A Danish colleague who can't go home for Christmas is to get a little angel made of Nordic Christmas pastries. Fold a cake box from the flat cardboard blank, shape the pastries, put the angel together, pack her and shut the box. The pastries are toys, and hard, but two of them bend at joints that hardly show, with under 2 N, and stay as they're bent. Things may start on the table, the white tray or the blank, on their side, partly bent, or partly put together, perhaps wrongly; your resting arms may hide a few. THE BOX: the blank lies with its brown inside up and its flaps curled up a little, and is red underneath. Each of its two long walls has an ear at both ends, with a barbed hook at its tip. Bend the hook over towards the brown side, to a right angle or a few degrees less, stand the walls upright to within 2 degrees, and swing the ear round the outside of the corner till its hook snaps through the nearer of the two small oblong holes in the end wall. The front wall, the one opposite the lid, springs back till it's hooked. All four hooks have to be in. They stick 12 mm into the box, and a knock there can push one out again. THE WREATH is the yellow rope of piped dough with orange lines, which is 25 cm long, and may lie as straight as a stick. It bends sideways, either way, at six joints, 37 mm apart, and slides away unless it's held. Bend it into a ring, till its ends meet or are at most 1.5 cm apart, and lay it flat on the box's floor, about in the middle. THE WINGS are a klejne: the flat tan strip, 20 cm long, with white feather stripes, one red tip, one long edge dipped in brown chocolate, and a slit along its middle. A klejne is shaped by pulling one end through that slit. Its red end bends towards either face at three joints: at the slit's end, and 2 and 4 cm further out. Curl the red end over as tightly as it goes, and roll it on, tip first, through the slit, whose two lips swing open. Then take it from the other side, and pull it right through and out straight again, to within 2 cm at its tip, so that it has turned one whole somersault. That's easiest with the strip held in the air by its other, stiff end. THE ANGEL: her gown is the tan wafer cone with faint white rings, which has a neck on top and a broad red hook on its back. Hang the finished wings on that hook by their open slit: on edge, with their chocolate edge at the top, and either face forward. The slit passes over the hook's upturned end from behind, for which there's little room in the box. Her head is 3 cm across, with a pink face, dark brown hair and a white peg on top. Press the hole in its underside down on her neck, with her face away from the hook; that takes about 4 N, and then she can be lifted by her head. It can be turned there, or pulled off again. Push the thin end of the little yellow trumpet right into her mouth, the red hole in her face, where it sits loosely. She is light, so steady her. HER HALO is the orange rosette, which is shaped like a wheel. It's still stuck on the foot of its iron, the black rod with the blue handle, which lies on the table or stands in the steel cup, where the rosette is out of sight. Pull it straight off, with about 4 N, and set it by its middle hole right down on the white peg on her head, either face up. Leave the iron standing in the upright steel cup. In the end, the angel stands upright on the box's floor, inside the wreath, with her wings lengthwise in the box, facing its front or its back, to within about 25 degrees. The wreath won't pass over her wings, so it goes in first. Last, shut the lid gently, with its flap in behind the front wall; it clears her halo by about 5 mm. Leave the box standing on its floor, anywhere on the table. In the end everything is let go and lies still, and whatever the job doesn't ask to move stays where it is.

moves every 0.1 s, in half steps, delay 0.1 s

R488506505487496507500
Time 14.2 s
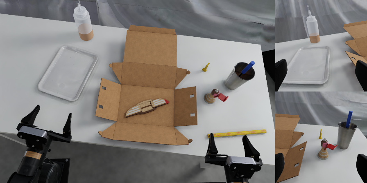C565 R582669293506521598600495495100 L440672312516514598597516481100

R479512512473492516500
R471516517462490521500
R468516519460490524500
R464518519458492524500
R462520519456494524500
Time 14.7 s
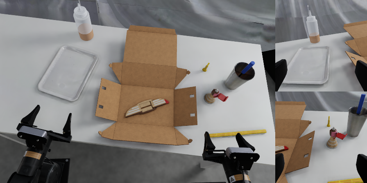C565 R578672296498540591600505500100 L440672312516514598597516481100

R462520521454498522494
R460520524454500520494
R460522526453506518494
R460522528455508514500
R460524530455512512500
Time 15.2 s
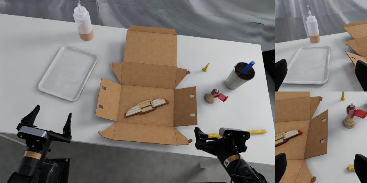C565 R569676300488566574598520498093 L440672312516514598597516481100

R456526530455512510500
R455528532455516510495
R451530532455520508495
R447532533457524508495
R443532533457528508500
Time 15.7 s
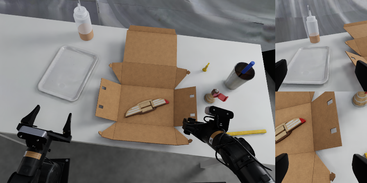C565 R560681307488585552595524481087 L440672312516514598597516481100

R443534533460532506500
R441534535462534503500
R439536536464538501494
R439536536466540499494
R437536536470544497494
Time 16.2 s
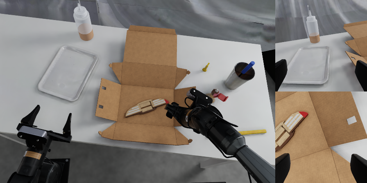C565 R547688315495595530588519456082 L440672312516514598597516481100

R437536536474546496500
R437538536478548496495
R439538536480548496500
R439536534481548494500
R443534531483548493500
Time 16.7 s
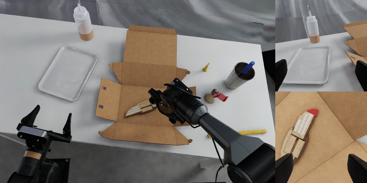C565 R534694324502599516570510429075 L440672312516514598597516481100

R462526519490536495500
R469522515492530495500
R473520512493528495500
R473520514493526495500
R477520512494524497500
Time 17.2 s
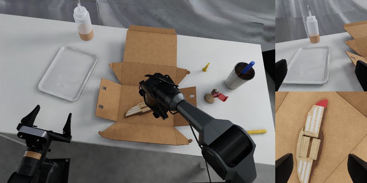C565 R525699330507599510552505415074 L440672312516514598597516481100

R486514505494516497500
R490512503496514496500
R490510501496512496500
R490512503496512496500
R490512503496512496500
